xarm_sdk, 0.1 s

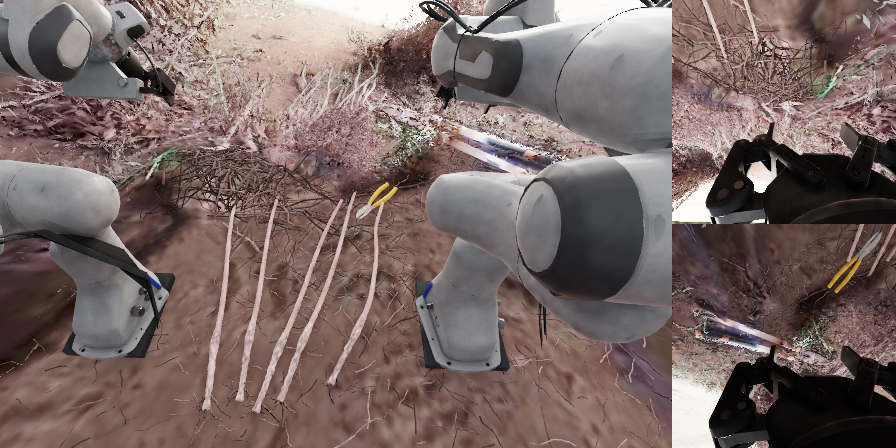R 343 -398 326, 40 -4 -91, 15 99 2, 88. L 317 320 345, 43 -1 -90, 5 100 1, 88. Camera -406 -126 773, 65 3 -76, 3 -100 0
right.set_servo_cartesian([342.9, -397.7, 326.0, 178.7, 23.9, 171.0])
right.set_gripper_position(850)
left.set_servo_cartesian([316.6, 319.9, 345.2, 179.2, 25.6, 177.0])
left.set_gripper_position(850)

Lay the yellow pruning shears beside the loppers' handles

right.set_servo_cartesian([348.8, -375.6, 302.1, 177.5, 22.0, 166.5])
left.set_servo_cartesian([304.2, 275.2, 327.3, 179.9, 26.6, 177.7])
